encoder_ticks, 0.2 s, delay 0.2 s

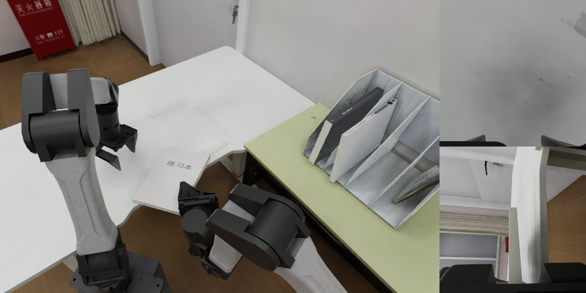R joints 69 142 56 79 49 89, 277 201 48, 93 35 -9, -4 -15 -99, 13. L joints 27 114 76 -48 -9 -58, 322 402 49, 0 18 -98, 100 -8 -1, 73. Camera -119 -4 716, 64 17 -75, 27 -96 2
2836,3665,2682,2942,2600,3058,13,2351,3342,2917,1506,1945,1387,73

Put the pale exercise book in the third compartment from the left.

2794,3398,2515,2805,2590,3019,0,2351,3342,2917,1506,1945,1387,74
